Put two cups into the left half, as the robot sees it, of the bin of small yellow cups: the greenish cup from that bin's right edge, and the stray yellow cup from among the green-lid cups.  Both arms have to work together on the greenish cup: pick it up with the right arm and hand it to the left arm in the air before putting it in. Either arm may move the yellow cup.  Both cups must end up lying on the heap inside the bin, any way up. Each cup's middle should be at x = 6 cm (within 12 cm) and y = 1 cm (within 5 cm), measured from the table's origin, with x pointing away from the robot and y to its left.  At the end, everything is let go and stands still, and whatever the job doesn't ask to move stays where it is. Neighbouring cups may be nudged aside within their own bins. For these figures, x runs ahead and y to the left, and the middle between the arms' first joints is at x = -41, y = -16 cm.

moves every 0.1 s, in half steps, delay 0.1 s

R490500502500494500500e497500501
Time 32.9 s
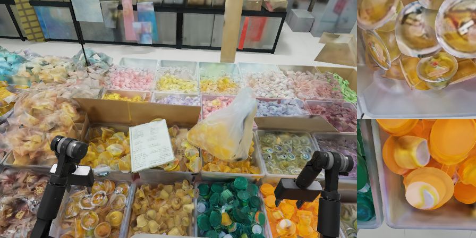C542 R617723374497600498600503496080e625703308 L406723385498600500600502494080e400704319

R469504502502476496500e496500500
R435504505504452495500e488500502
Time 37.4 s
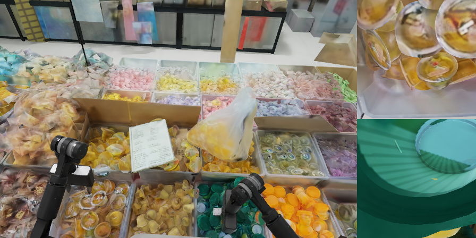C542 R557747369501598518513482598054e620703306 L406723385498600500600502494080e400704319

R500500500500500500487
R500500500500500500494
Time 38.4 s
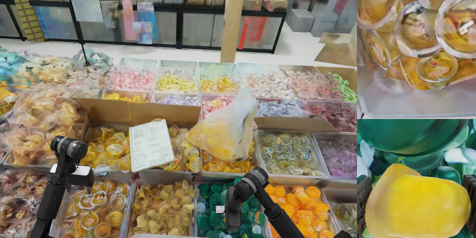C542 R558734366502599516513484598053e620700311 L406723385498600500600502494080e400704319

R485428515
R489458511
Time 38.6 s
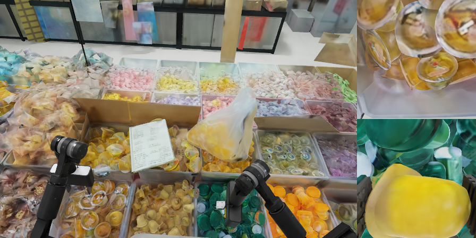C542 R557726367502599516513483598053e619697316 L406723385498600500600502494080e400704319

R495486507
hold
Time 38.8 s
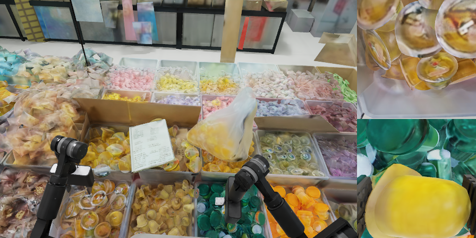C542 R556723368502598517513483598053e618695318 L406723385498600500600502494080e400704319

hold
R491502505e496500500
R468506519501498507500e480500502
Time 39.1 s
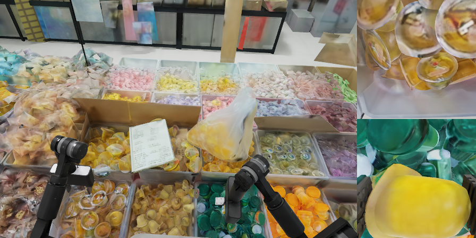C542 R555723368502598517513483598053e617695318 L406723385498600500600502494080e400704319

R434512537501496513500e460498507
R407516550499496517500e441494512
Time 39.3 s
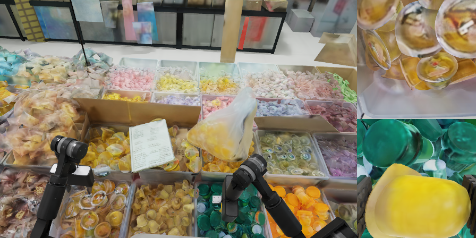C542 R551724371498598518512482598053e615695318 L406723385498600500600502494080e400704319

R384518557499496519500e423490513
R367522559500494522500e412486513
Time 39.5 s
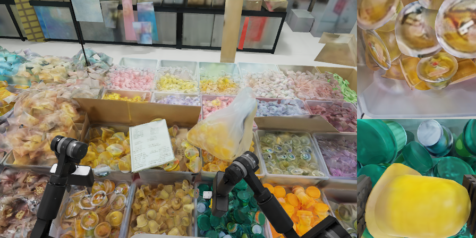C542 R540726377491598518512483598053e608695319 L406723385498600500600502494080e400704319

R352522557501492524500e407482510
R347522548501492522500e401476508
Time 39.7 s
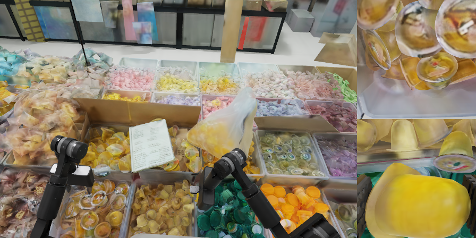C542 R525729384482597518511484598053e599693321 L406723385498600500600502494080e400704319

R344520536501492522500e401472504
R347520522500492520500e404468501
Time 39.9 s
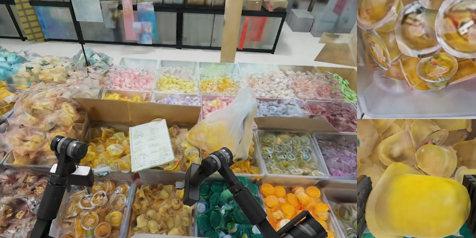C542 R509731389474595519510483598053e589691321 L406723385498600500600502494080e400704319

R356516511501492518500e409466499
R374514501500492515500e424468496
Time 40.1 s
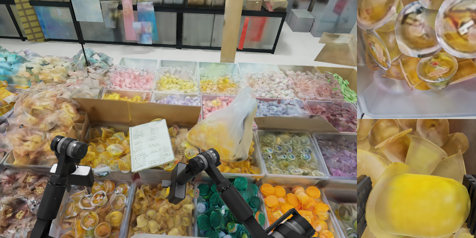C542 R494734392466592519508483598053e579687321 L406723385498600500600502494080e400704319

R395510492500492511500e435470494
R421506491501494507500e452478495
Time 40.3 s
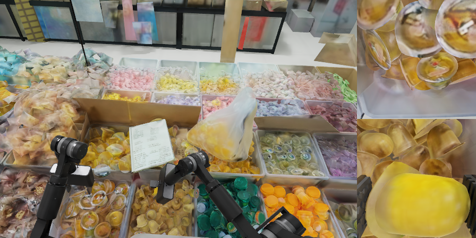C542 R481735392461590518506483598053e572684321 L406723385498600500600502494080e400704319

R452502490500496504500e474488495
R480500496e490496498
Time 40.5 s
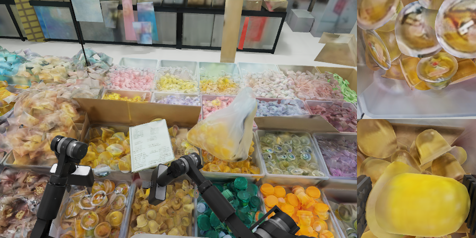C542 R474736391459589518505483598053e568682320 L406723385498600500600502494080e400704319

R496498500
hold
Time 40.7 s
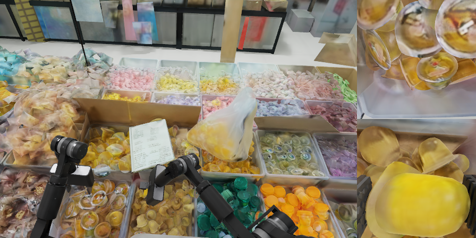C542 R473736391458589517504483598053e566682320 L406723385498600500600502494080e400704319

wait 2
R500508500
R500514500
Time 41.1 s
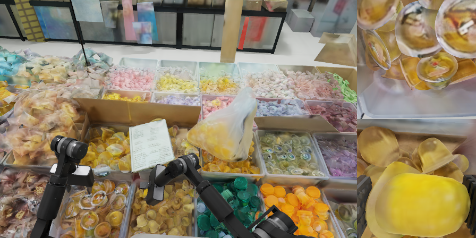C542 R473736391458589518504483598053e566681320 L406723385498600500600502494080e400704319

R501518498
R500518500e519498512
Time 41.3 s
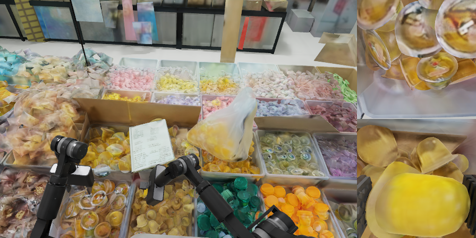C542 R472737392458589518504482598053e566681320 L406723385498600500600502494080e400704319

R500520500e521494518
R506518502
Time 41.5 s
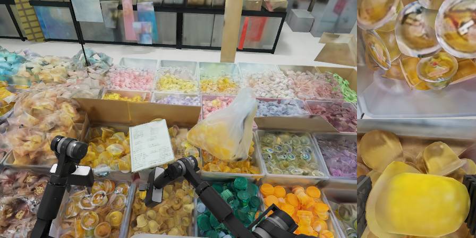C542 R471739391457589517504483598053e567681321 L406723385498600500600502494080e400704319

R504518502
R502518501
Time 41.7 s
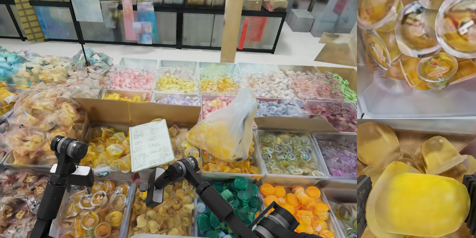C542 R472741391458589518504483598053e568681322 L406723385498600500600502494080e400704319

R501518498e511498509
R501518498e515496511
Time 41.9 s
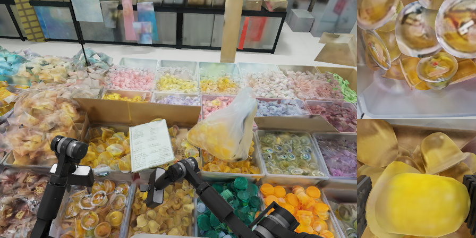C542 R471743391458589517504483598053e568681322 L406723385498600500600502494080e400704319

R504518502
R502518501
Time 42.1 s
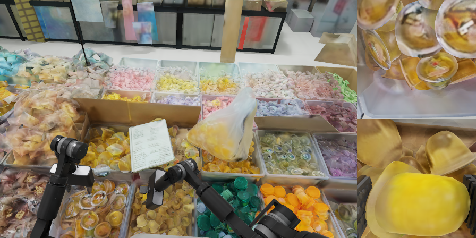C542 R471745391458589517504483598053e569680323 L406723385498600500600502494080e400704319

R502518501
R500518500
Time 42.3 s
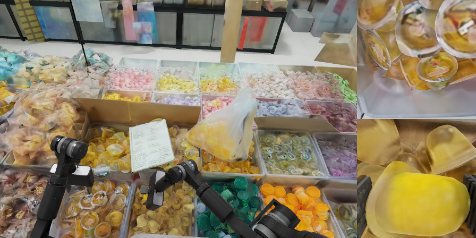C542 R472746391458589518504483598053e569680323 L406723385498600500600502494080e400704319

R501518498
R501518498e509496508
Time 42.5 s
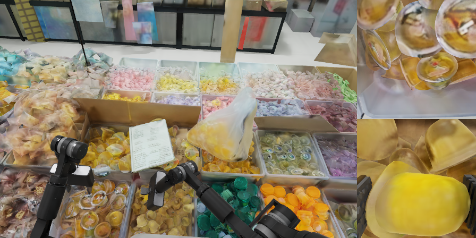C542 R472748392458589518504482598053e569680323 L406723385498600500600502494080e400704319

R500514500e511494511
R504510502
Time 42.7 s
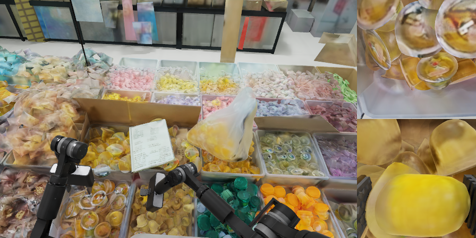C542 R471750391457589518504483598053e570680324 L406723385498600500600502494080e400704319

R502510501
R502510501
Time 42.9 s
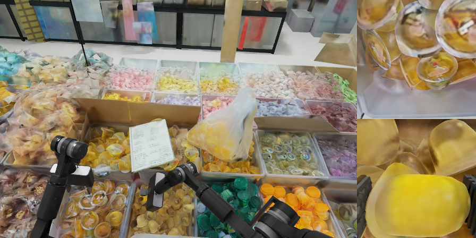C542 R471750392457589518504482598053e569679324 L406723385498600500600502494080e400704319

R500500500
R500500500
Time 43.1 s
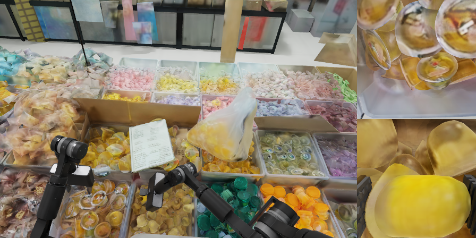C542 R471750392457588518504482598053e569679324 L406723385498600500600502494080e400704319

R502502501
R501498498
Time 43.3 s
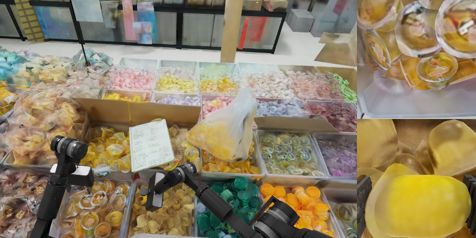C542 R471750392457589518504482598053e569679324 L406723385498600500600502494080e400704319

R501498498
hold
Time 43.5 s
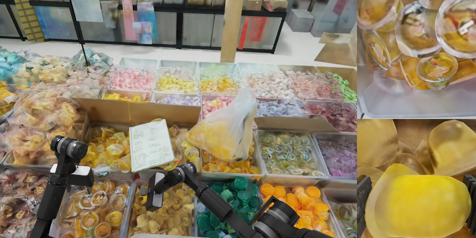C542 R471750392457589518504482598053e569679324 L406723385498600500600502494080e400704319

R503500499500500500514
R502500501500500500511
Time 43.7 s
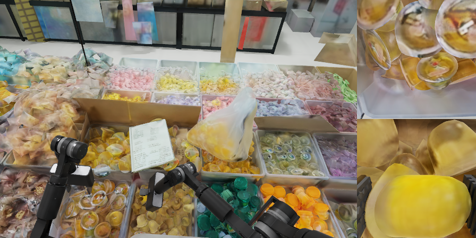C542 R471750392458589518504482598057e569679324 L406723385498600500600502494080e400704319

hold
hold
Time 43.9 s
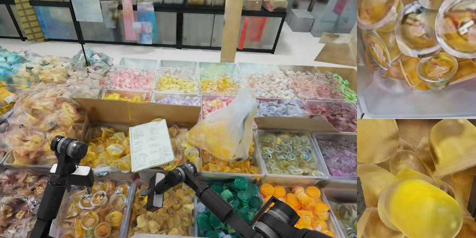C542 R471750392458589518504482598065e569679324 L406723385498600500600502494080e400704319

hold
hold
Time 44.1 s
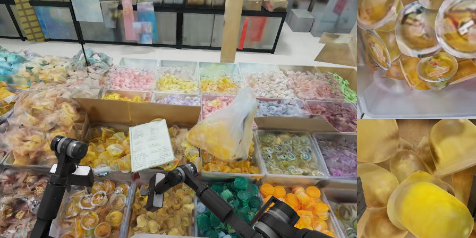C542 R471750392458589518504482598064e569679324 L406723385498600500600502494080e400704319

R503478499
R507454499
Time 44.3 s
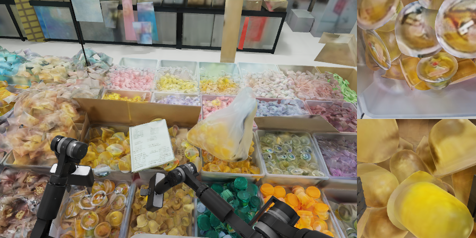C542 R472750391458589517504483598064e570679324 L406723385498600500600502494080e400704319

R519436495
R532426492
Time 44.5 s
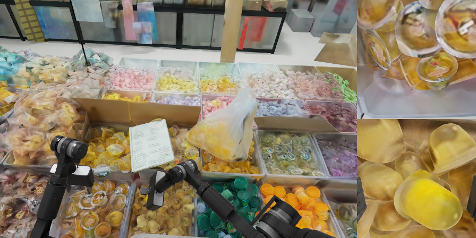C542 R473744390458589517504483599064e572680325 L406723385498600500600502494080e400704319

R541428491
R541434489e558502522
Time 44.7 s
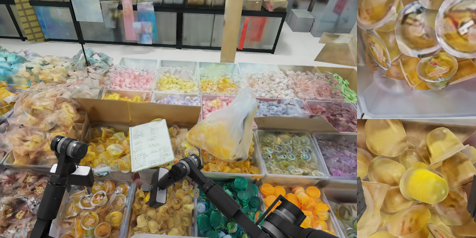C542 R476736389458589517504484599064e577681326 L406723385498600500600502494080e400704319

R534448493e549494523
R529462497
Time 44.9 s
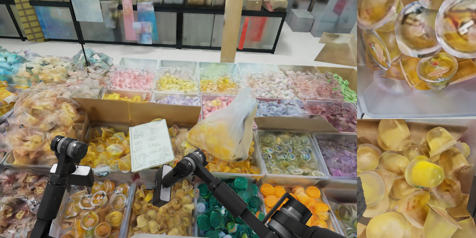C542 R480730387457589517504484599064e582681328 L406723385498600500600502494080e400704319

R516480498
R506496502
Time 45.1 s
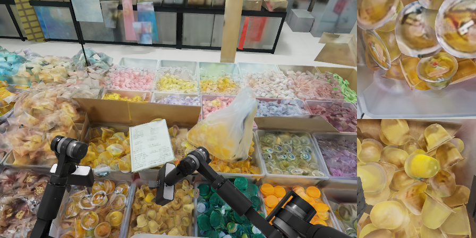C542 R482726387458589517504483598064e584681329 L406723385498600500600502494080e400704319

hold
hold
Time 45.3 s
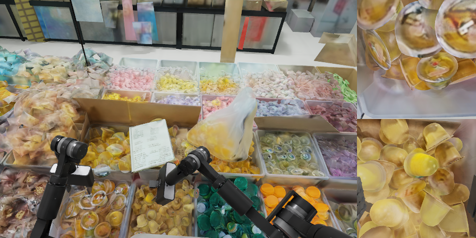C542 R483726387458589517504483598064e586681329 L406723385498600500600502494080e400704319

hold
R557506513498510495500e533508503
R686518533493530480500e607518508
R781520539493546466500e663518506
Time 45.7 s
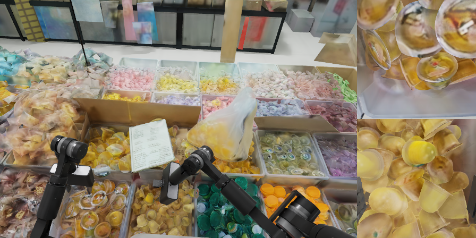C542 R493727388463591518509484598064e592682330 L406723385498600500600502494080e400704319

R742512529496538472500e641508501
R609502514500516489500e566502498
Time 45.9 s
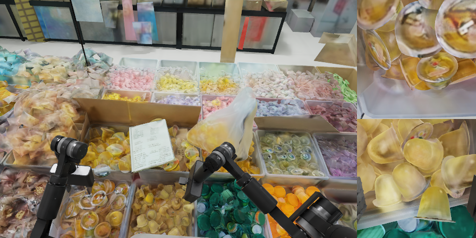C542 R522729392477595520524485596064e606683331 L406723385498600500600502494080e400704319

R526502506
hold
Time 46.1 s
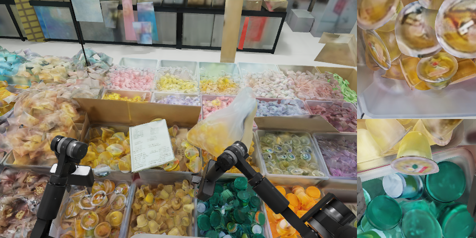C542 R531729393481596521527484595064e613683330 L406723385498600500600502494080e400704319

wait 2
R497514503e497504497
R491542507e489510491
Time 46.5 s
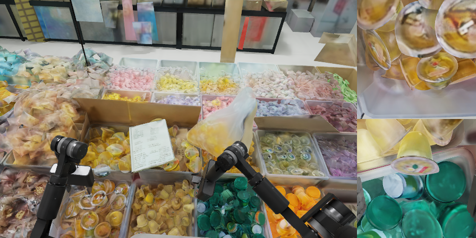C542 R530729393481596521528484595064e612684330 L406723385498600500600502494080e400704319

R490548504e487512490
R494526500e493506495
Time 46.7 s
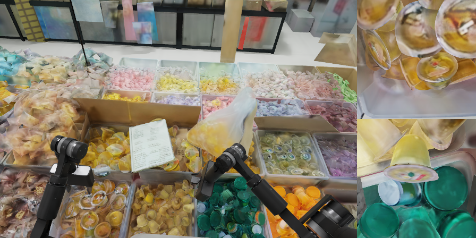C542 R529734395480596522528484595064e612685329 L406723385498600500600502494080e400704319

R497506497
hold
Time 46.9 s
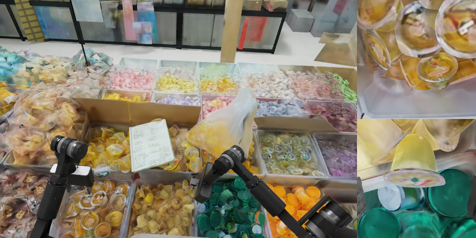C542 R529736395481596522528484595064e611685329 L406723385498600500600502494080e400704319

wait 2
R499510502
R497520503
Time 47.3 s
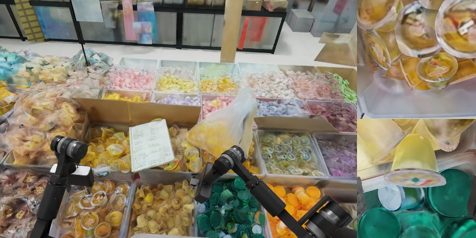C542 R529736395481596522528484595064e611685329 L406723385498600500600502494080e400704319

R496524500500500500494
R496522500500500500494
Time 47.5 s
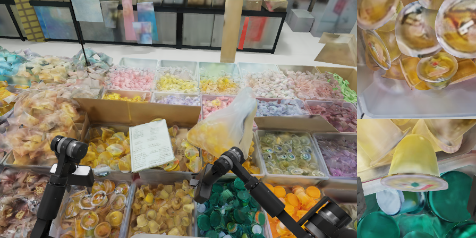C542 R529738395480596522528484595063e611686328 L406723385498600500600502494080e400704319

R497522503
R496522505
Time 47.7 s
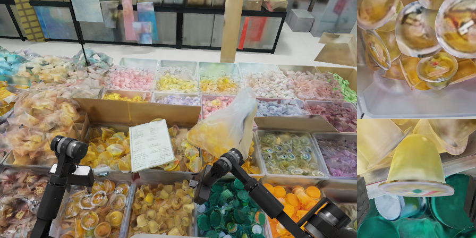C542 R528741395480596522529484595060e610686328 L406723385498600500600502494080e400704319

R497516501
R498510499
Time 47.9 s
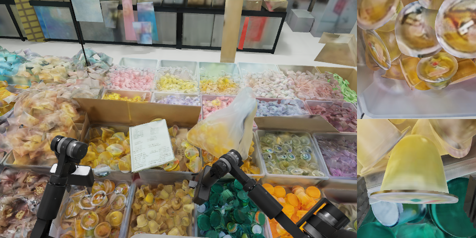C542 R528743396480596522529484595060e609687328 L406723385498600500600502494080e400704319

R498504499500500500494
R498502499500500500494
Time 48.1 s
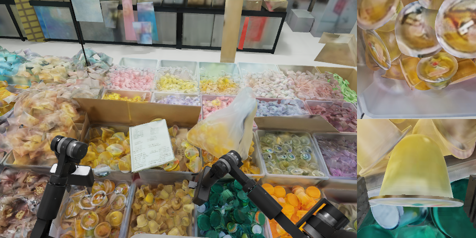C542 R528743396480596522529484595058e609687327 L406723385498600500600502494080e400704319

R500502500500500500487
R500500500500500500487
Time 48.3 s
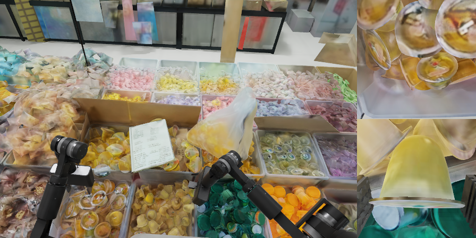C542 R528744396480596522529484595052e609687327 L406723385498600500600502494080e400704319

R500500500500500500487
R500500500500500500487
